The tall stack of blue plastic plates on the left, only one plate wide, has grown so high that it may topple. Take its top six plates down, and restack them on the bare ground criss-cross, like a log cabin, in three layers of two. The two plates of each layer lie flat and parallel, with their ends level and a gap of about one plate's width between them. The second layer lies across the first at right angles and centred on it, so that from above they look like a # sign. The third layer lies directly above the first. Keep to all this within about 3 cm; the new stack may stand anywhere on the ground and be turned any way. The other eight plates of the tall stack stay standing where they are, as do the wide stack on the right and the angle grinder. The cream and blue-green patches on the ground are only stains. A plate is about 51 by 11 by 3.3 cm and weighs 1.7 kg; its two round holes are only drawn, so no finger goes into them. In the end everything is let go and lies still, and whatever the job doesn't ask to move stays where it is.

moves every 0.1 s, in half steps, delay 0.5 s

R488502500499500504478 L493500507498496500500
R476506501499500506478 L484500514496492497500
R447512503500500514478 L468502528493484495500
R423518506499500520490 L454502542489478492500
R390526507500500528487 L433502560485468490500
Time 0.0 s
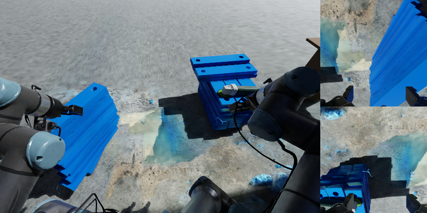C547 R588632363501588548400502497087 L404629359498586551400501495088

R364532508499500536500 L415502573482460487500
R331538509498500544500 L395504591476450485500
R309542510499500550500 L381506603472442484500
R290546512499500554500 L370506613470436482500
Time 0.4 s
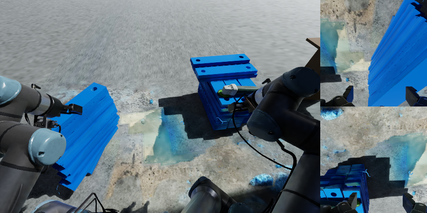C547 R586633363498588548400500497072 L402629360498587550400502492088

R281548511498500556500 L363506619468434482500
R277550510498500558500 L358508622468432482500
R275550510498500560500 L356508622468432480500
R273550510498500560500 L356508622468432480500
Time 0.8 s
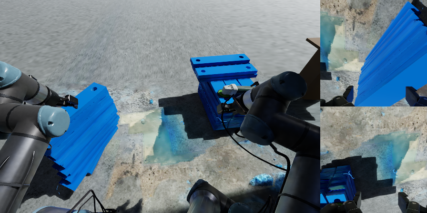C547 R570636364486587548401486497065 L393629368495590542403505477088

R273550510496500560500 L358508622468432480500
R271550509496500560500 L365508615470434482500
R271550509496500560500 L372508610470438482500
R271550507496500560500 L388508596474446484500
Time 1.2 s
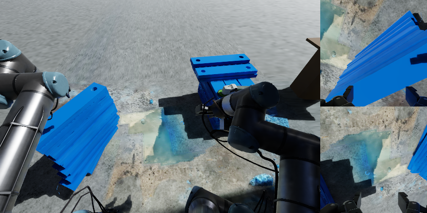C547 R545642366467581548407464497065 L377630382492596528413508451088

R269550505498500560500 L404508584478452487500
R269550505498500560500 L425508564483462490500
R269550503498498560500 L441506550487470492500
R272550501498498560500 L461506533491480495500
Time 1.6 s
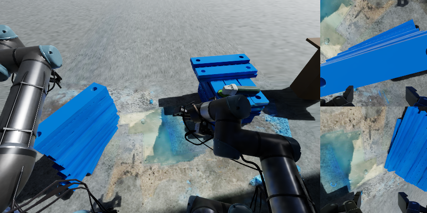C547 R518648368448571548418442497065 L360630397494599514431506428088

R272550501498498562500 L475504519494488497500
R274550502498498562500 L486502510496494497500
R273550504498500560500 L493502505
R273550504498500560500 L495502503
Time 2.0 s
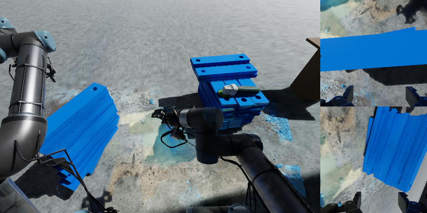C547 R491654370433557548435424498065 L349631407498600503448502415088

R275552504498500560500
R275550510498500558500
R276548514496500556500
R289542524498498548500
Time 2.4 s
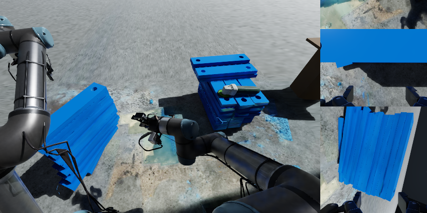C547 R464659372421538547456410498065 L345631410500600500453500412088

R302536532499498538500
R330528535498498528500
R351520540500500518500
R384514537498500512500
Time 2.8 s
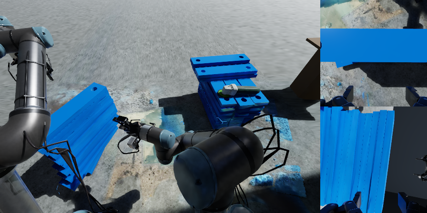C547 R437665373414518547479402499065 L345631411500600500453500412088

R411508532499500506500
R440506522
R464504515
R481504507
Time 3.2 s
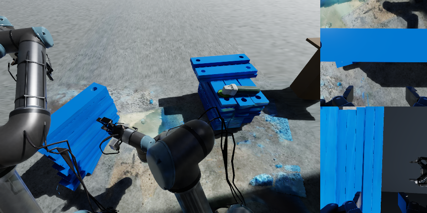C547 R413669377412503547496400499065 L345632411500600500453500412088

R489504505
R496504501
R498502502
hold
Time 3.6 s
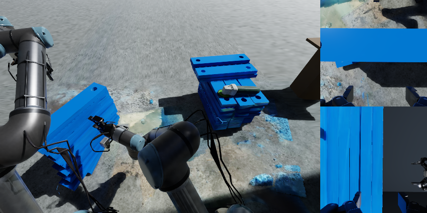C547 R401670381412500547500400500065 L344632411500600500453500412088

hold
R491502505 L500512500
R485502510 L500524500
R478502515 L500550502
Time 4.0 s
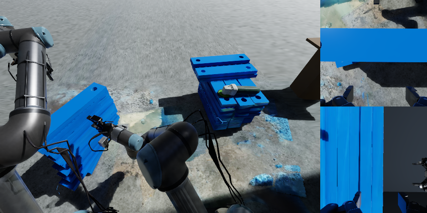C547 R399670382411500547500400500065 L344632411500600500453500412088

R471502518 L500570502
R467502520 L497602506
R465502521 L497628506
R465502521 L497642508
R465504521 L497650506
R467504520 L497640504
R467504520 L498628502
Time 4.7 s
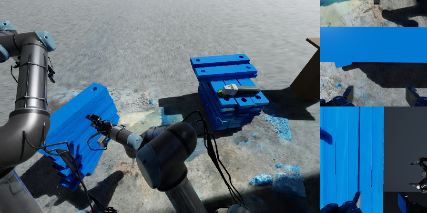C547 R397670383411500547500400500065 L344637411500600500453500412088

R476502515 L498618500
R483502510 L498610500
R491502507 L509590493
R495502503 L520570489
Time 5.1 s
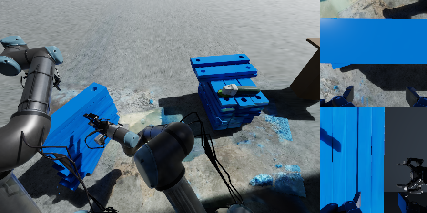C547 R393670386411500547500400500065 L344653412500600500453500412088

L528544484
L537522481
L535508483
L532500484
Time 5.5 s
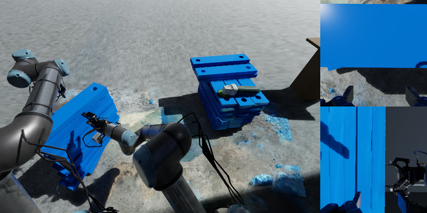C547 R390670388411500547500400500065 L344666412500600500453500412088

L530496486
L528496486
L535494483
L539492481
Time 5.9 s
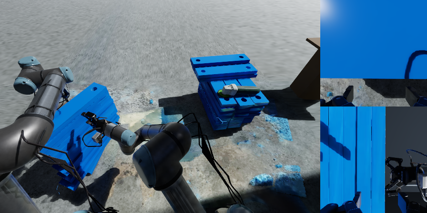C547 R390670388411500547500400500065 L347675411500600500453500411088

L546492476
L550490476
L550490476
L548490476
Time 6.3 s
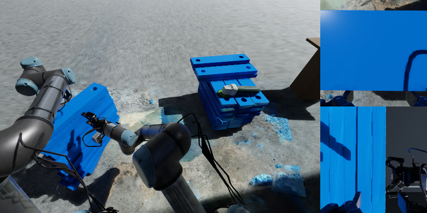C547 R390670388411500547500400500065 L350675409500600500454500411088

L537494483
L526494487
L515498492
L509498495
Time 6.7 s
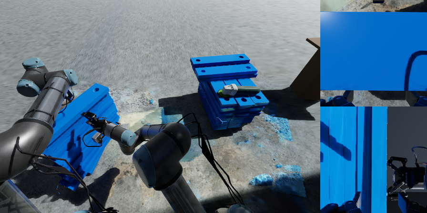C547 R390670388411500547500400500065 L354674407500600500454500411088

L506498497
L504500499
L504500499
hold
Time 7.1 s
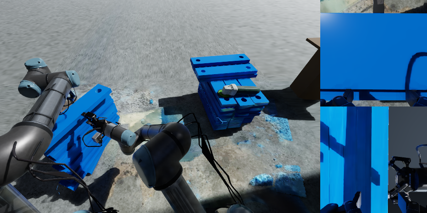C547 R390670388411500547500400500065 L359673404500600500454500411087

R489500505
R476500511
R459500521
R444502529
R441502530
R441502530
R457502522
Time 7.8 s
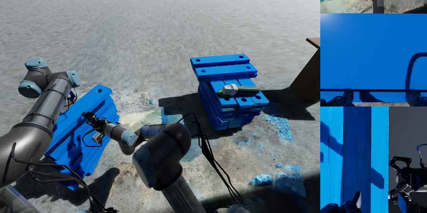C547 R389670388411500547500400500065 L360673404500600500454500411087

R472502516
R485502508
R491502505
R496502501
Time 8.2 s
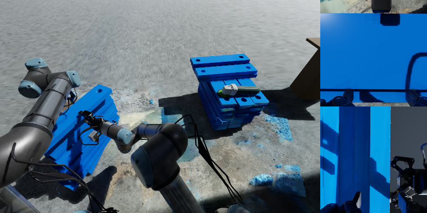C547 R385670391411500547500400500065 L360673404500600500453500411087

hold
hold
hold
hold
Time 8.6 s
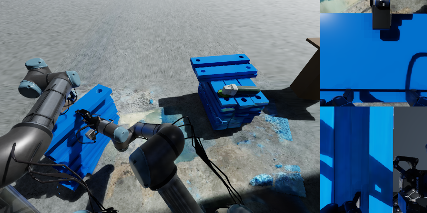C547 R379670393411500547500400500065 L360673404500600500453500411087

R502502498500502500460 L491500505
R502500498500502500460 L483500510
R502500500500502500460 L463500521
L443500531
R502496500500500502460 L426502538
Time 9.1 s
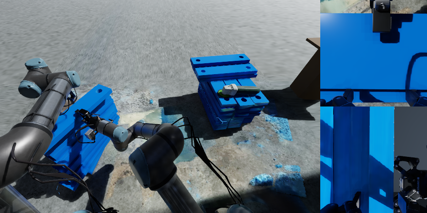C547 R379670394411500547500400500065 L360673404500600500453500411087

R502496500500500502460 L417502543
R500500500500500500465 L426518538
R500500500500500500465 L441534530
R500492500500500500465 L461550521
